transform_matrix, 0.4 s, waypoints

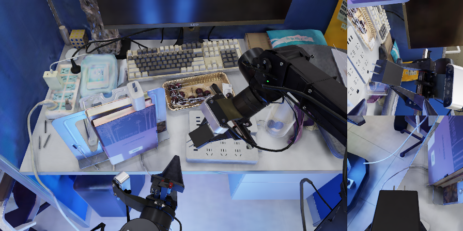R 307 -142 191, -7 71 -70, 94 28 19, 40. L 224 -47 218, 87 -48 -10, 4 -14 99, 53. Camera 12 -10 718, 56 -10 -82, -19 -98 -1
right matrix: -0.334 0.940 -0.069 0.307 0.646 0.281 0.710 -0.142 0.687 0.192 -0.701 0.191; gripper: 0.040
left matrix: 0.485 0.038 0.873 0.224 0.868 -0.137 -0.477 -0.047 0.101 0.990 -0.099 0.218; gripper: 0.053

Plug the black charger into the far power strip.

right matrix: -0.646 0.762 -0.046 0.341 0.675 0.599 0.430 -0.172 0.355 0.247 -0.902 0.169; gripper: 0.000
left matrix: 0.446 0.098 0.890 0.247 0.741 -0.598 -0.306 -0.033 0.502 0.795 -0.339 0.244; gripper: 0.054
